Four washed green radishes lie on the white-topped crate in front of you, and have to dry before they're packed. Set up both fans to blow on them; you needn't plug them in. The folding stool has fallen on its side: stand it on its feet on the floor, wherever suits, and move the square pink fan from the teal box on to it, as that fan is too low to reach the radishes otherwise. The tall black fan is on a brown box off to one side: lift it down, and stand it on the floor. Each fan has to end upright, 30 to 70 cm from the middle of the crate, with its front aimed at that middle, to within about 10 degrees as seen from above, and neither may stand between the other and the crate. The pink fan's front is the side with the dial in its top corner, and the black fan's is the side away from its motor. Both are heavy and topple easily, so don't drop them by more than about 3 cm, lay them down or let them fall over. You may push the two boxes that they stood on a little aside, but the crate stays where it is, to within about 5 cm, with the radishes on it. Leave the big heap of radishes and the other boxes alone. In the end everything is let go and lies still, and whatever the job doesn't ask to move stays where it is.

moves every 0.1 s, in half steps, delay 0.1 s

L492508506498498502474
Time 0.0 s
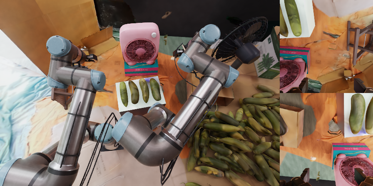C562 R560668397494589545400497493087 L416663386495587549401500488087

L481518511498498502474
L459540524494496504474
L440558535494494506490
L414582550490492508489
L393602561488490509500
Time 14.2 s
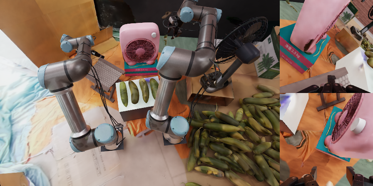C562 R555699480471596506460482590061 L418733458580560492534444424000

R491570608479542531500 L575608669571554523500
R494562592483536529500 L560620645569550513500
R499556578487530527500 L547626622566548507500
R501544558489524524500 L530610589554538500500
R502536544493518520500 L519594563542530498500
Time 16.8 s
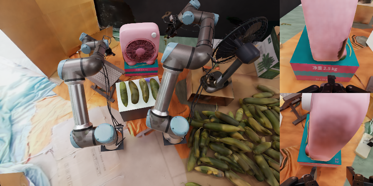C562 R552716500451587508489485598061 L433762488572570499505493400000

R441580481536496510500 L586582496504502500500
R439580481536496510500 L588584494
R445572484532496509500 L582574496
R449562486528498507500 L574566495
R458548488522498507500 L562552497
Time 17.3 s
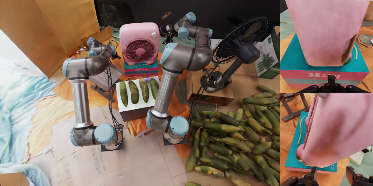C562 R544728498447582522489467594061 L446773487572570499504495400000

R464538492516498505500 L552540498
R474526495512498505500 L538528500
R480518497508498504500 L528520501
R486510497 L518512501
R490506498 L510508500
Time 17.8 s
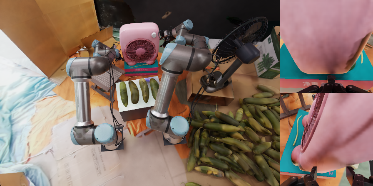C562 R540734497445578529490459591061 L453779487572570499504495400000

R494504498 L506506500
R496502498 L504504500
R496502498
hold
hold
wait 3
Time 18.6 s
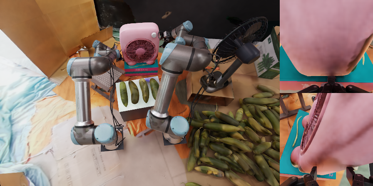C562 R539735497444577529490458590061 L454780487572570499504495400000

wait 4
L502498500
R500498500
R498500500 L504496500
L506496500
L506496500
L506494502
R498496500 L506488502
R496490500 L506480502
R496480500 L506470502
R496472500 L506460502
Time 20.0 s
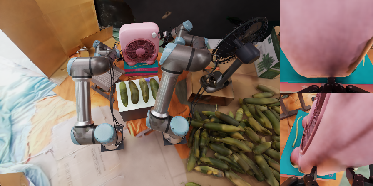C562 R538734497444577529489458590061 L455779487572570499504495400000

R498466500 L506456502
R496462500 L506452502
R496468500 L508456502
R496478500 L508466502
R496486500 L508474502
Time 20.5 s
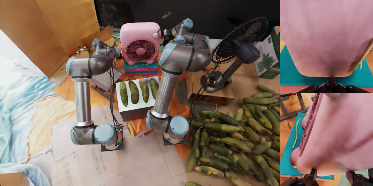C562 R538730497444578529489458590061 L455775487571570499504494400000

R496492500 L508480502
R496496500 L508484502
R496496500 L508484504
R496498500 L508486504
R496498500 L508486504
R496498502 L508486504
R496498502 L508486504
R496498500 L506486504
R496498500 L506486504
R496500500 L506486504
R496500500 L506486504
R494492500 L506478502
R492484500 L506470502502498500500
R488468499 L502454498
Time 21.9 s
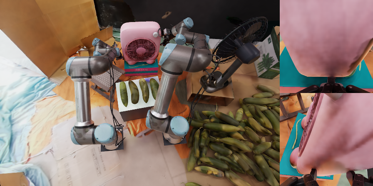C562 R538728497444578529490458590061 L455774487571570499504494400000

R486452497500498500500 L500438496
R478432497500494500500 L494418490502496500500
R470416495500492500500 L489402481502494498500
R458400492500488500500 L477386469502490498500
R450388488500486502500 L470372459502488498500
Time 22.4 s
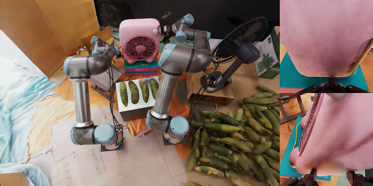C562 R537721497444578529488458590061 L454766485571571500506494400000

R437386485500482502500 L458370444502484498500
R425386481500480502500 L449370434502482498500
R407396478500476502500 L438380419504476500500
R395406475500472502500 L428390409504474500500
R389422473500470502500 L426406405504472500500
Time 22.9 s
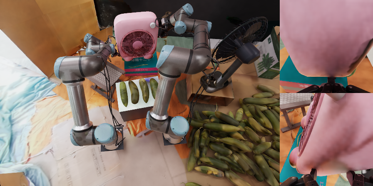C562 R529704495442578524480458589062 L446750476570571506515494401000

R387436473500470502500 L426420403504472500500
R395452473500472502500 L434436411504474498500
R405464476500476502500 L441448421504476498500
R421478480500480502500 L455458438504482498500
R437486485500484502500 L464466452504486498500
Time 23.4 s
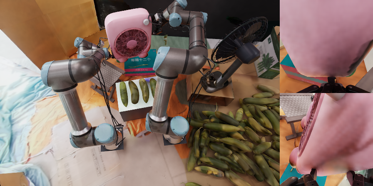C562 R514694491439578516468458585062 L435740462568571516528494404000

R454494490500490502500 L477474471504492500500
R468498493500492502500 L489478483504494500500
R478502495 L496482494
R484502497 L500484500
R488504497 L502484502
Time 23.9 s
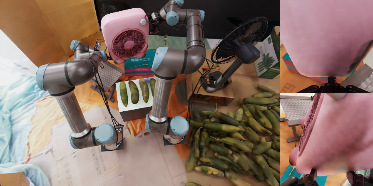C562 R509693490438578513464457583062 L431738456567571520533495406000

R490504498 L504484504
R490504498 L504484504
R490504498 L504484504
R490504498 L504484506
R482504495 L498484498
R476504493498496502500 L494484492504498498500
R458504490498490502500 L481484475504492498500
R443504485498486502500 L472484461504488498500
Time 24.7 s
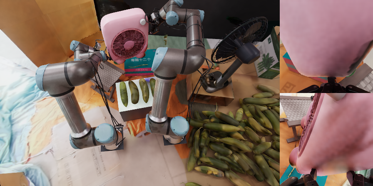C562 R508693490438578513463457583062 L431738455567572520534495406000

R419504480498480502500 L457484440504482498500
R401504476498476502500 L445484425504478498500
R377504469500470502500 L432484405506472500500
R360506462500466502500 L423486390506468500500
R346506457500462504500 L415488380506464500500
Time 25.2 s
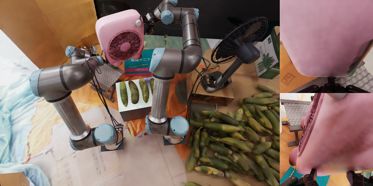C562 R496693487437578507455457578062 L423738445565571527543495410000

R338508455500460504500 L413488376506462500500
R332510450500460504500 L412490374506460500500
R328510448500458502500 L414492372506460500500
R328512446498460502500 L415494376506462500500
R328514446498460502500 L419496378506462500500
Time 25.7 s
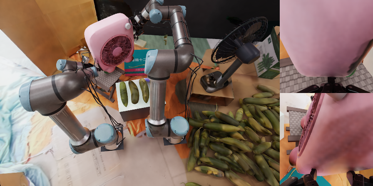C562 R474693481436577495441456568062 L410739426557571540560496420000

R334516447498462502500 L423498384504464500500
R340520447498462502500 L429500393504466500500
R354522449498466502500 L436504403504468502500
R366524452498468502500 L442506413506470502500
R384528457498474502500 L451508428506476502500
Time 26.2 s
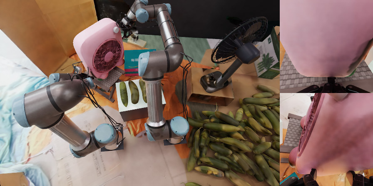C562 R450695474438577483429455555062 L398740408548572550574497433000

R400530462498478502500 L459510440506480500500
R419532468498482500500 L468512457504484500500
R435532473498486500500 L475514467504488500500
R451532478498490500500 L483512479504490500500
R463532482498492500500 L489514487504494500500
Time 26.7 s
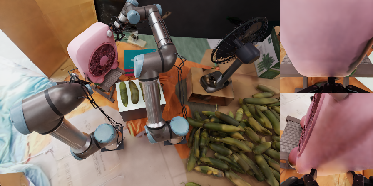C562 R437698470440577477424455547062 L392744399542572556581497442000

R475528485 L492510496
R480526489 L496508500
R486524489 L498504502
R488520491 L500500504
R490516492 L500496506
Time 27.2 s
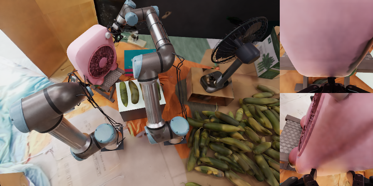C562 R434701469441577476423455545062 L391747397541571557582497443000

R492514492 L500494506
R492512492 L500492506
R492510492 L500490506
R492510492 L500490508
R492508492 L502490508
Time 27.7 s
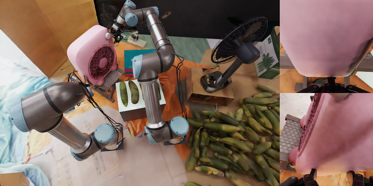C562 R434702469441577476423455545062 L391748396541572557583497444000

R492508492 L502490508
R492508492 L502488508
R492512492 L502492508
R492516492 L502496508
R492518492 L502500508
R492518492 L502502508
R494516496 L498498504
R498514500 L496496500
R504510508 L490494492
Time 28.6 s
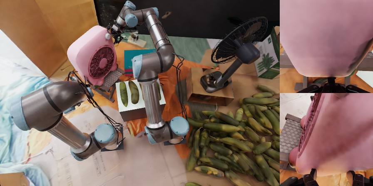C562 R434703468441577475423455545062 L390749397541571557583498444000

R509510516 L485494481
R523504533 L475488469
R534500550 L470482457
R558500557500502496500 L463466442500500500540
R578500557500504492500 L455452434500500500540
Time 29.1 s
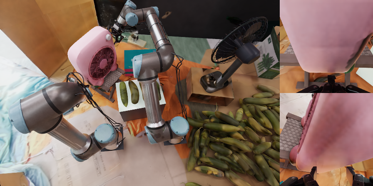C562 R436704471441576474423455545062 L388747393541571558582499443000

R610508541501508482526 L451440428500500500540
R637514524499512472526 L449430428500500500540
R664524499502518462526 L457438436500500500540
R685526476502522454525 L464446448500500500540
R698532461506526450511 L476464465500500500540
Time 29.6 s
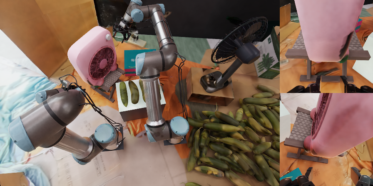C562 R452705477448583477420463548082 L381739383541571558582498443040

R706536449506528448500 L485476477500500500540
R709538441508530446500 L493486488500500500534
R711540437510530446500 L496492494500498500519
R709540433512530446500 L498496498500498500508
R709540431514532449500 L498498498500500500507
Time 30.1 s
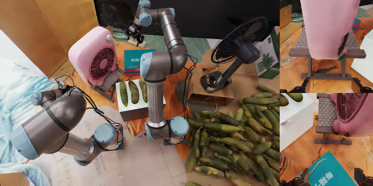C562 R482710469470594487421483559087 L379736380541571558582498443083

R709542429514532449500
R709542429516532449500
R707542427516532451500
R708540425518532451500
R706540423518534451500
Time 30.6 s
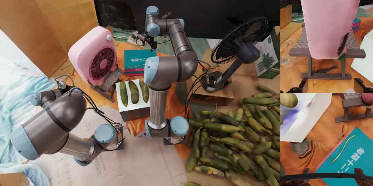C562 R514716459495600497429498570087 L379736380541571557582498443087

R706540421520534451500
R706540419520534449500
R706540417520534449500
R704538417520534449500
R704538415520534449500
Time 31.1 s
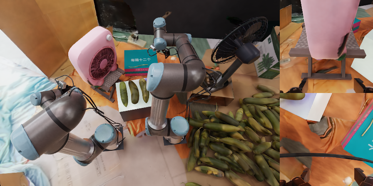C562 R544722448522597506443507582087 L379735380541571557582498443087

R702536413520536451500
R702534411520536451500
R702534409518538451500
R702532409518538451500
R700530407518538449500
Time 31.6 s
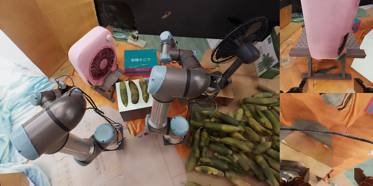C562 R575728435548587510462510592087 L379735380541571557582498443087

R700530405516540449500
R699528401516540451500
R697528399516542451500
R697526397514544451500
R695526395514544451500
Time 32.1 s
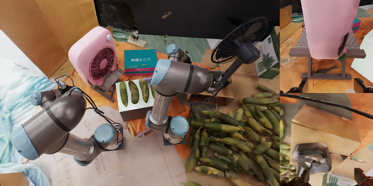C562 R605732422571571506484508598087 L379735380541571557582498443087

R681524400514542455500
R664522405512540458500
R632518422509532468500
R603514437507526474500
R568510457505518484500
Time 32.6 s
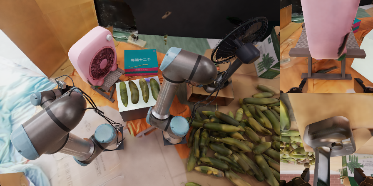C562 R631734408585553494506502600087 L379735380541571557582498443087

R541508474502510490500
R523506485500506496500
R510504492
R506504496
R504504498
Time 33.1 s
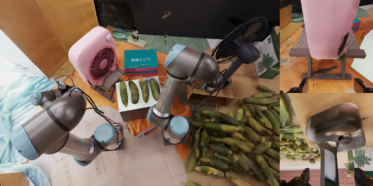C562 R638735404587548490512500599087 L379735380541571557582498443087

R502504498
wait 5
R502498500
hold
R506498500
R506498500
R508498502
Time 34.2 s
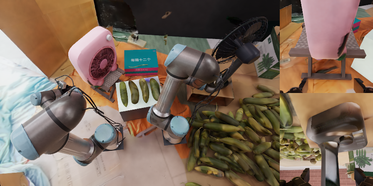C562 R638736404587548489512501599087 L379735380541571557582498443087

R508498502500502498500
R508498500
R508498500
R508498500
R510498500
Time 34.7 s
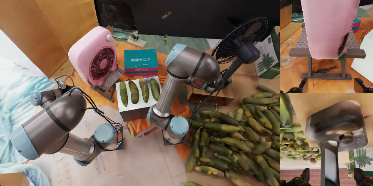C562 R639735404587548488513501599087 L379735380541571557582498443087

R510498500
R510498500
R508498500
R508498500502502500500
R508498500
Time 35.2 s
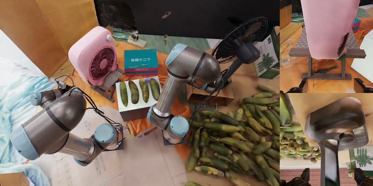C562 R641735404587547488513501599087 L379735380541571557582498443087

R508498500
R508500500
R508500500
R508500500
R508500500500502500500
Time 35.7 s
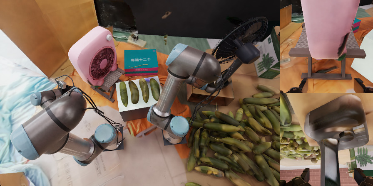C562 R642735404587548487514500599087 L379735380541571557582498443087

R508498500
R508498500
R510498500
R510498500
R510498500
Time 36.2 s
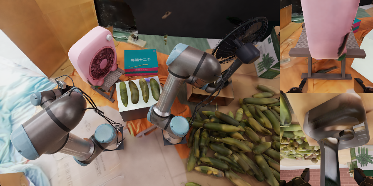C562 R643735404587548487515500599087 L379735380541571557582498443087

R508498500
R508498500500502500500
R508498500
R508500500
R508500500
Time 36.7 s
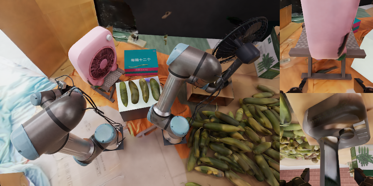C562 R644735404587548486516500599087 L379735380541571557582498443087

R508500500
R508498500
R508498500500502498500
R510498500
R510498500
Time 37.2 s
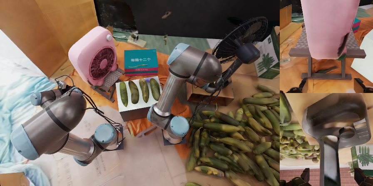C562 R646735404587547486516500599087 L379735380541571557582498443087

R510498500
R508498500
R508498500
R508498500
R508498500500502500500
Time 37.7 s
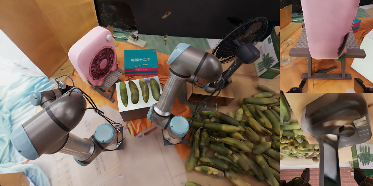C562 R647734404587547485517500599087 L379735380541571557582498443087

R508498500
R508498500
R508498500
R510498500
R510498500
